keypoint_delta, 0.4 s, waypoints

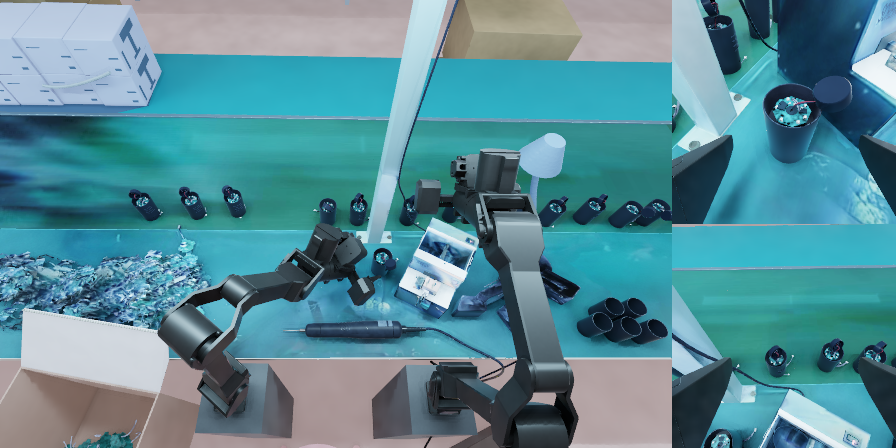R 253 574 444, 0 61 79, 100 1 -1, 86. L 95 792 380, 77 53 36, 44 -2 -90, 86. Camera 872, 2 85 53, 100 -2 0

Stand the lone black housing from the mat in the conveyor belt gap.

R500500500495499500504500500 L539533520500499501500499501
